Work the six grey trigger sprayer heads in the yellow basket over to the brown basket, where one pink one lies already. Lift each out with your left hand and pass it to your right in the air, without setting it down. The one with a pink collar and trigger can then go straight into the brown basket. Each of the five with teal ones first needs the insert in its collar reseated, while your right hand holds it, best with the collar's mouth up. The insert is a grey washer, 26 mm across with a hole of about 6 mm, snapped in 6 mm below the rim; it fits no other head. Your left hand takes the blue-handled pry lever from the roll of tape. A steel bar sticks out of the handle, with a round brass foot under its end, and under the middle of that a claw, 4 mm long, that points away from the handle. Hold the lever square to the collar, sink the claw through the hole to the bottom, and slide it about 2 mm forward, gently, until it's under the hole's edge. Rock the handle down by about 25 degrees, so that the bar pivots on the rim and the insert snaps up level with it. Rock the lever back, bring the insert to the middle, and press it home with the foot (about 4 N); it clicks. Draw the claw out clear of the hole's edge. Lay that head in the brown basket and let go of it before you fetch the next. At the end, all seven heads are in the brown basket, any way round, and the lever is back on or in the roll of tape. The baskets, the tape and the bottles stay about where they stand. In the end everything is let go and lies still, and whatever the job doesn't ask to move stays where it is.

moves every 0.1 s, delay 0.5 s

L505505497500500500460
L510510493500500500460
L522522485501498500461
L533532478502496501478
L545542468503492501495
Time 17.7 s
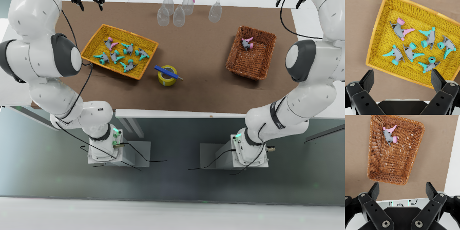C570 R632678445499599486599499488089e615627339 L403691452502599490600498499088e404626338

L552547459505489501500
L553551454506487501500
L551552452506486501500
L546557454507486501500
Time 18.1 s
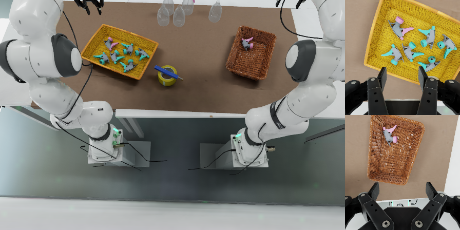C570 R632678445499599486599499488089e615627339 L405694451501599489600499499051e404626337

L542560458507486500500
L534564465506486500500
L528565470505487500500
L520559478504490500500
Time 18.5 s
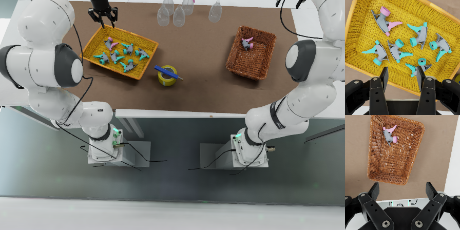C570 R632678445499599486599499488089e615627339 L420709442501600491600500508048e407625330

L515552483503493499500
L511540489502495499500
L510532494501497498500
L509519497501497498500
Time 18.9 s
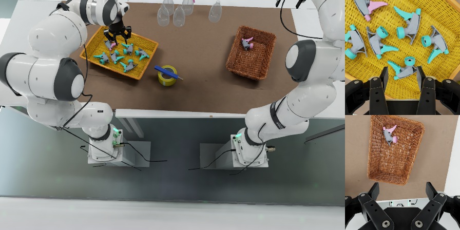C570 R632678445499599486599499488089e615627339 L432728432500600496598501520048e409625322

L509510499
L508504499
L508501499
L508501499
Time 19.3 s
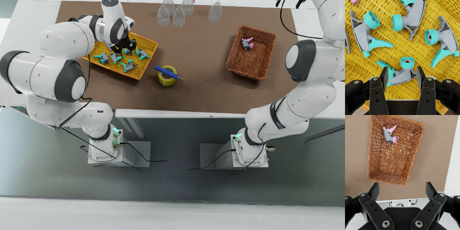C570 R632678445499599486599499488089e615627339 L435744427499600499597501525048e410625323

L508501499
L507501499
L504501499
hold
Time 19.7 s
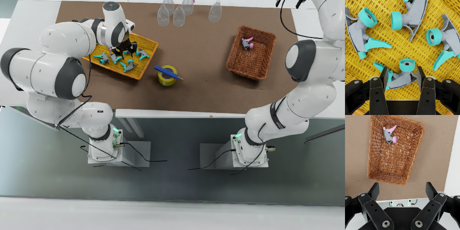C570 R632678445499599486599499488089e615627339 L435747426500600499597501526048e410625325

hold
hold
hold
hold
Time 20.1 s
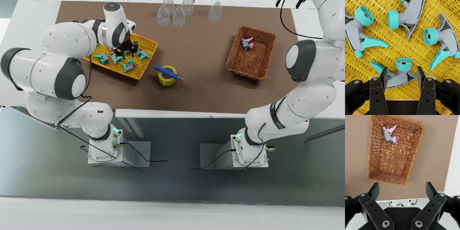C570 R632678445499599486599499488089e615627339 L437747426501600499596500527048e411625325

L500508500
L500516500
L500527500
L501534500
L501532500
L500527501
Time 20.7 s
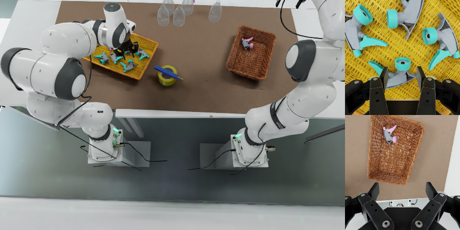C570 R632678445499599486599499488089e615627339 L437748426501600499596499528048e411625325

L499516503
L498508504
L497503504500502502500
L497500504500502503500
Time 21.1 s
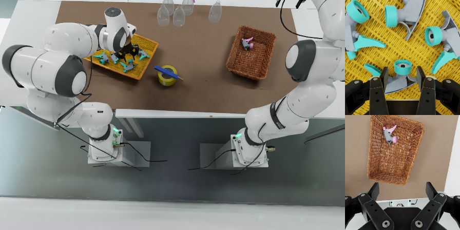C570 R632678445499599486599499488089e615627339 L438754426502600500596498528048e411625328

R491502499500501500460 L497500504500502503500
R482505497500501500460 L496500504500502503500
R462510494498508502460 L497500504500502502460
R444515490496514504470 L497500504500501501460
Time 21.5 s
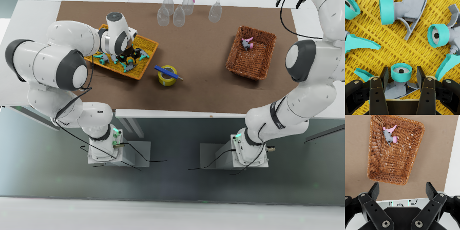C570 R632678445499599486599499488089e615627339 L438759425503600499596498529048e410625332

R431519486491526506486 L498501503500500501460
R427519483487534508493 L499501502499500500469
R429519482483541509500 L500501501499500500469
R433518484480544508500 L500501500499500500469
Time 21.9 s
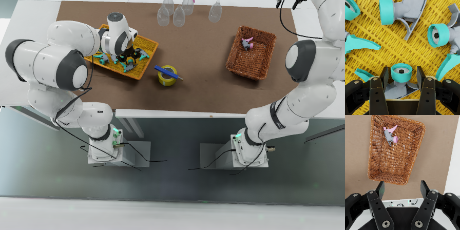C570 R630679445499599485599499487064e615627339 L438759425501600500596499527048e411625333

R435518485476545507500 L500492498
R435517486474545506500 L500484498
R435517486471544504500 L500462498
R434516485469543503500 L499442498
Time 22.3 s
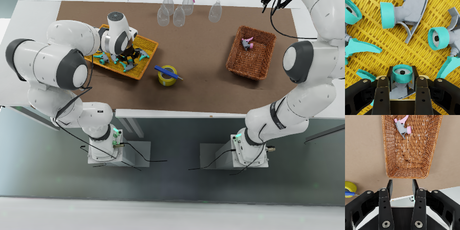C570 R610684442489597479593502462042e613627340 L438759426501600500596499527031e411625333

R434516484467541502500 L505421496502499498490
R434515484465539501500 L511409494504497496490
R435515484463537499500 L531414490507493490490
R435514484461535498500 L549425487509490486490
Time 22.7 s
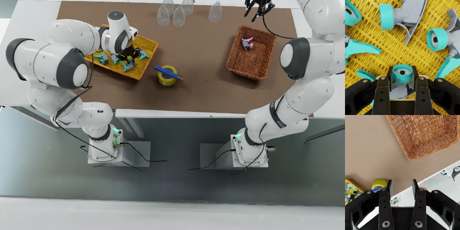C570 R590689440468589467565495424042e612629345 L438758427500600499596500527031e411625333

R434515485459533497500 L567447485510487482490
R434515486458532497500 L578464484510486480490
R434517486457529496500 L584475486510485479490
R433518486457527495500 L584482488510485479490
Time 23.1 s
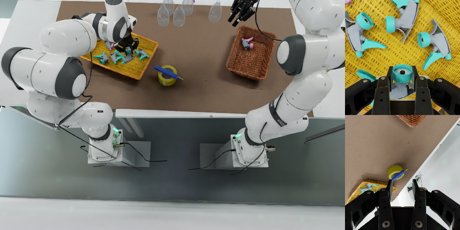C570 R570694437450575457528468410042e611631350 L439739429500600500596500529031e411625324

R431520482462522495500 L581484488509486480490
R428521478466518496500 L577484488507487482490
R434520473477512497500 L567484490505491486490
R442519471486508498500 L560486492503494490490
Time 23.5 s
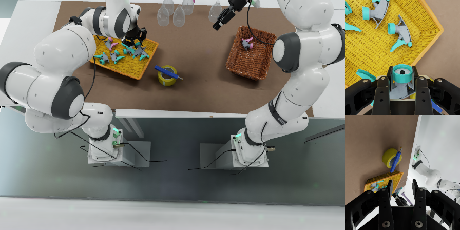C570 R550698433435556449499432427042e609633355 L459722427515598510590482540031e411626312

R457514474493505498500 L548487496502497493490
R468509479496505499500 L540489499501498494490
R482502487498504500500 L525492501500499496490
R492498492499504500500 L513495503500499497490
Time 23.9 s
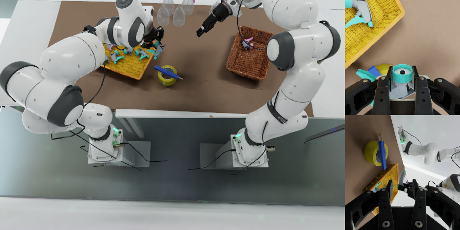C570 R529705429425538445484410460042e606636359 L484718425529593521579464549031e412626310

R497495496499504500500 L505496504
R498494497499504500500 L502497503
R498494497499504500500 L501496502
R498494497499504500500 L501496502
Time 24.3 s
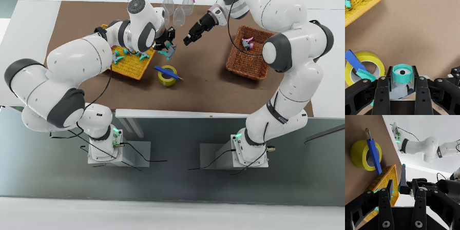C570 R515711422425534444482407468042e603636359 L498716422533591523576459551031e414626310

R499495497500504500500 L501496501
R500497497 L500497501
R500498498
hold
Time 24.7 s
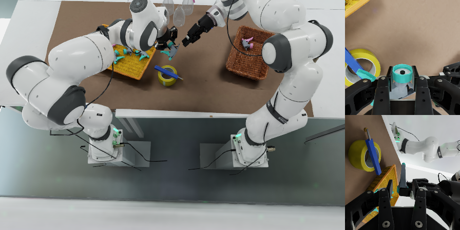C570 R514711421425534444482407469042e602636358 L500715422534591522575459552031e414626312

hold
R499502501
R499502502
R499501502
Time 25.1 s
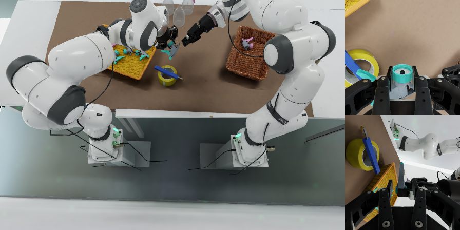C570 R514710421423534446481407469042e603635356 L500715423535591523575458552031e414626312

R499501502
R499501502
R499501502
R499501502 L500499498
R493504499 L500499498
R487507496 L501499498
R477512490 L500500498
R470515484501500501500 L500500498
R469515480
R472514479
R480511482
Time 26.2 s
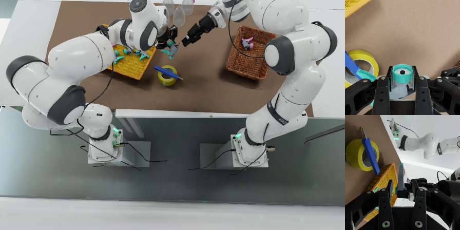C570 R514710420422534447480407470042e603634355 L500715423535591524574458552031e414626312

R487508487 L499501499
R494505492 L499501499
R498502495503500502500
R500501497503500502500
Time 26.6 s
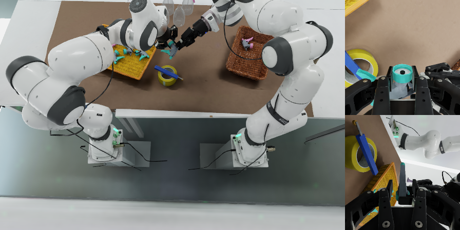C570 R505713417422533447480407470042e600635355 L500714423535590524574457552031e414626312

R500501497503499502500
R500500496503499501460
R500500496503499501460
R500500496502499501460
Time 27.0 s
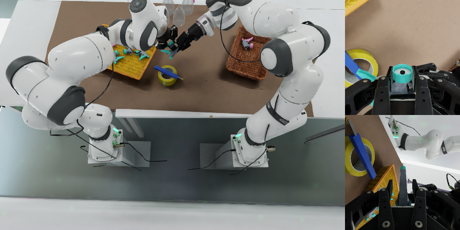C570 R500716413422533447480406471042e599635355 L500714423535590524574457552031e414626312

R501500497501500501476
R502501498501500500484
R502500498501500500485
R502500499501500500484 L501499501500500500517
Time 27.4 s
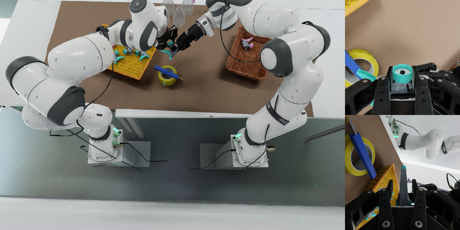C570 R500716413422533447480407470032e599635355 L500714423535591524574458552031e414626312

L500498501500500500517
L497491499500500500517
L495484498500500500509
L489474491
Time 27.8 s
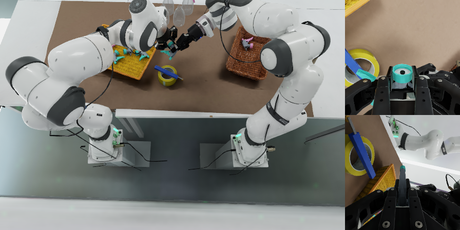C570 R500716413422533447481407469016e599635355 L500715422535591524574458552032e414626312

R500498501 L484466484
R500498501 L481477474496499499500
L479492466494498498500
R506496506 L479516460488495497500
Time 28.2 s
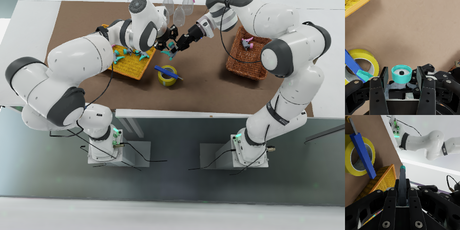C570 R500716412422533448481407468016e599634354 L500714422535590524574457552048e413626310

R513494510 L478535457484492497500
R525490518505500506490 L481546458480489497500
R535486524511500512490 L485550459477487497500
R536487523525501524490 L499551466476486497493
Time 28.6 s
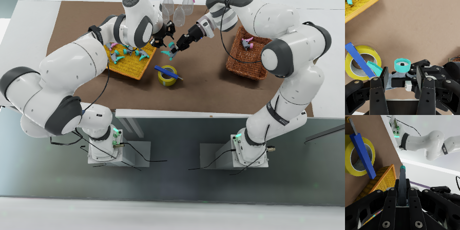C570 R500716412422534448481407468016e599634354 L496705419536590523572457554048e411627304

R532489520536503534490 L511551473476486498493
R527493513545505538490 L525552482476486499494
R524496507547507537490 L536554488475487500500
R517497503536507527490 L532541495481491500500
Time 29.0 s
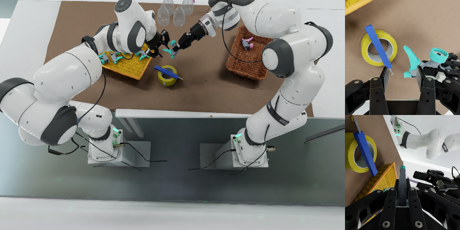C570 R504715416420533450483408465016e600634354 L490713407539592511566464566048e409629298

R516498504537509524490 L535537501486494500500
R515497507541511524490 L536536504490496499500
R516499509542512522490 L533533503494497499500
R518502509539513518490 L530530501496498500500
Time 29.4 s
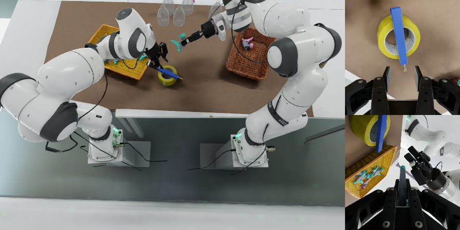C570 R513712423410523464508427433016e604632352 L491726398540592497554479581041e409628302

R518502508528511513490 L522521501497498500500
R517501508520508509490 L516512502
R511497506512504506490 L511506503
R506493504506502504490 L509504503
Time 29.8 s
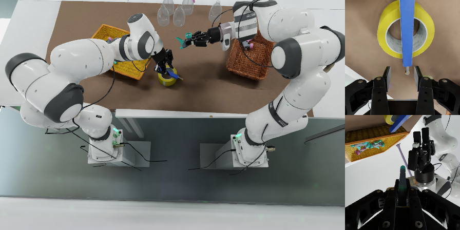C570 R518713425403510480516465408016e606631349 L499737396540591487549490587041e413625315

R501491502503500503490 L508504502
R499491501501500503490 L508505502
R499491501501500503490 L507505502
R499492500501500503490 L505505502
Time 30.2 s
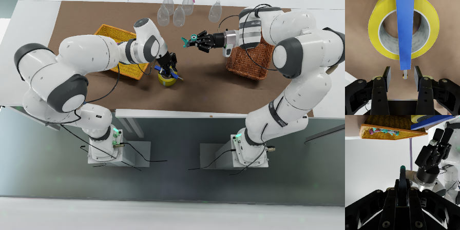C570 R524716428400503492507495400016e608631349 L503742396540590486548492587041e415625322

R500494500 L503503502
R500496500 L500502502
R501498501 L498500502
L497499501
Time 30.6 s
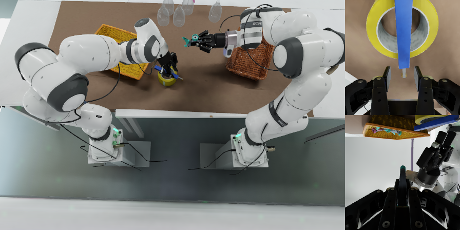C570 R525716428400503494506499400016e608631349 L504742396541590486547492588041e415625323

L497499501
L497499500
L497499500
L497499499
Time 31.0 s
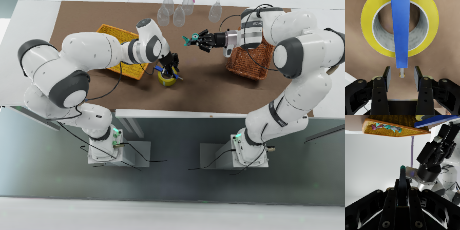C570 R524714428400501493507500400016e608631349 L506743396541590485547493588041e416625325

L498499499
L498499499
L498499499
L498503499499500500500
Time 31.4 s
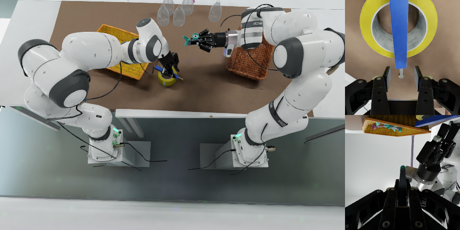C570 R525714428400500494506500400016e608631349 L506743396541590485547493588041e416626326

L499507499497500500500
L499511498495499500500
L500515498493499500500
L500517497493499499500
L502516498493499499500
L503512498495500499500
L504507499496500499500
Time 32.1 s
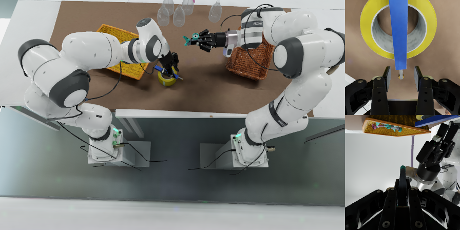C570 R525714428400500494506500400016e608631349 L505744397541590485547493588041e416626326

L505504500497500498500
L505503500
L504502500
L504503500
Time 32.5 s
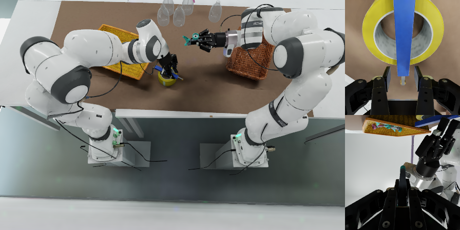C570 R525714428400500494506500400016e608631349 L504747396540590482546497589041e416626329

L504502500
L504502500
L503501501499500499460
L502500500499500499460
L501499500500500499461
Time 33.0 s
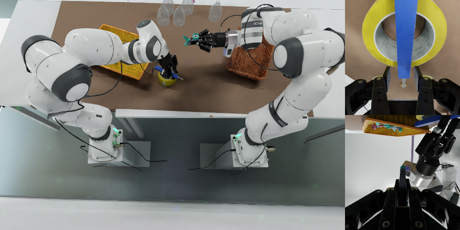C570 R525714428400500494506500400016e608631349 L504748396540590481546499589041e417626330

L500498499500501499478
L500499499500501499481
L500499499500501500481
L500491499501501500481
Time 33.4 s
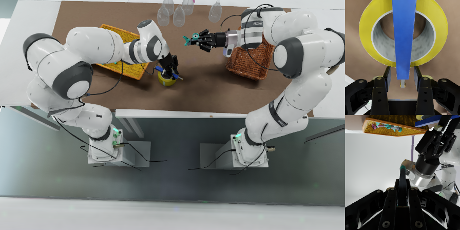C570 R525714428400500494506500400016e608631349 L505749396541589479546500589031e417626332

L500483499
L501464504
L501447508
L501429515502502501490
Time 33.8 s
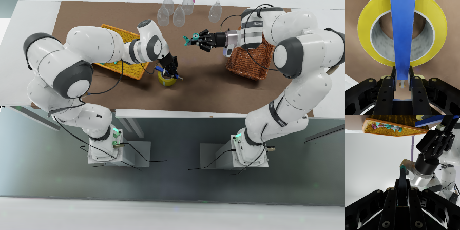C570 R525714428400500494506500400016e608631349 L506749396541589479545500589020e417626333

L500420520503504502490
L500417524503506503490
L500419527503508503490
L503425533503509504490
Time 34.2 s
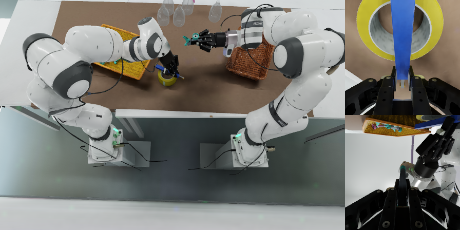C570 R525714428400500494506500400016e608631349 L507744397542588477547500589020e416626331

L506430539503509504490
L513445552502508503490
L520459563501508503490
L524481569499505503490
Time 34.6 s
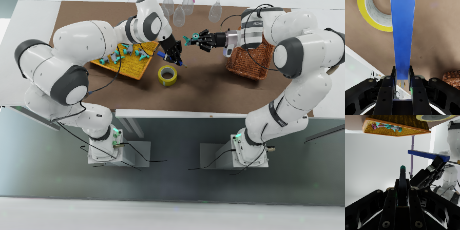C570 R525714428400500494506500400016e608631349 L510720402544586475552498585020e415625327

L526497571498502503490
L525511559497500502490
L523517546498499502490
L516517528499499503490
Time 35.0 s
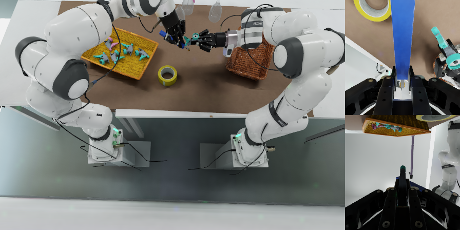C570 R525714428400500494506500400016e608631349 L513697411541587475562493578020e415626333

L510514515500498504490
L505507507501498505490
L501501504502497505490
L500499503503497505490
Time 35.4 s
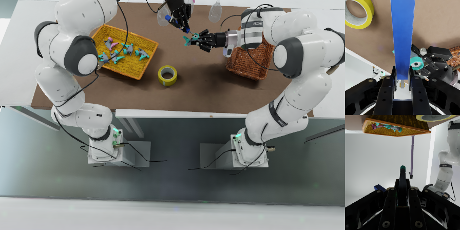C570 R525714428400500494506500400016e608631349 L518695429541587472565494576020e418632353

L499499503503497505490
L499500503503497505490
L498500503502497505490
L500499502502498503490
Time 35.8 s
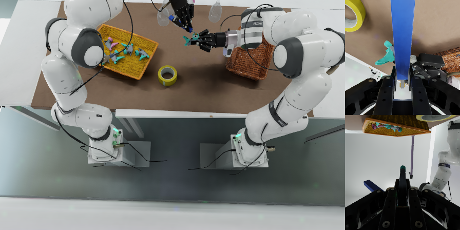C570 R525714428400500494506500400016e608631349 L522700434541586469566495575020e420636362

hold
hold
hold
hold
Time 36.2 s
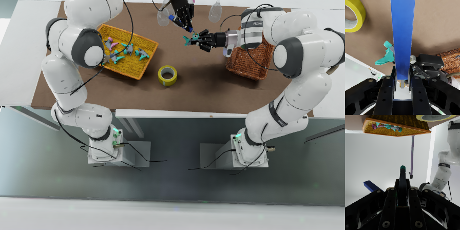C570 R525714428400500494506500400016e608631349 L522700434540587470565496575020e420636361

hold
L500503501
L500505500
L500507501
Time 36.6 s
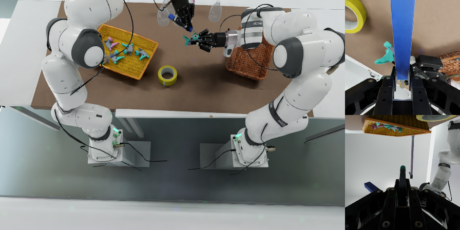C570 R525714429400500494506500400016e608631349 L522699435538588472565496576020e420636361

L499510501
L499512501
L499512501
L499510501
L499508501
L499506501
L499506501
L499505501
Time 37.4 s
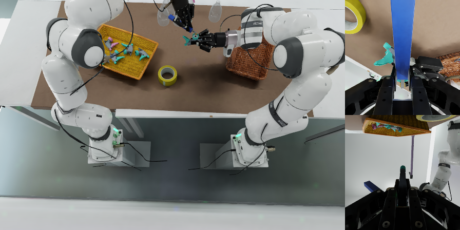C570 R525714428400500494506500400016e608631349 L522700435538588472564496577020e420636361

L499504501
L499502501
hold
hold
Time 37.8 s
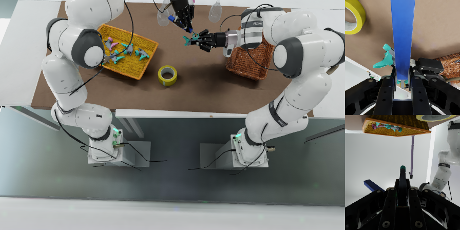C570 R525714428400500494506500400016e608631349 L522702435538588472564496577020e420636361

hold
hold
hold
hold
